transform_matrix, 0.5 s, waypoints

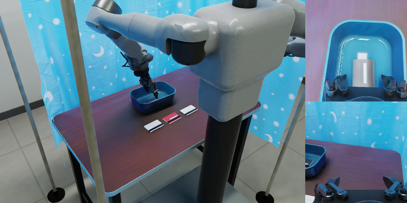R 297 -333 221, 79 22 -58, 27 -96 0, 89. L 473 10 58, 2 -35 -94, -100 -5 0, 76. Camera -535 718 865, 67 -47 -57, -58 -82 0
right matrix: 0.557 0.270 0.785 0.297 0.157 -0.963 0.220 -0.333 0.815 0.001 -0.579 0.221; gripper: 0.089
left matrix: 0.049 -0.999 0.018 0.473 -0.937 -0.052 -0.346 0.010 0.347 0.000 -0.938 0.058; gripper: 0.076

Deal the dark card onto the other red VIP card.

left matrix: 0.055 -0.998 0.016 0.478 -0.938 -0.057 -0.343 0.008 0.343 0.003 -0.939 0.021
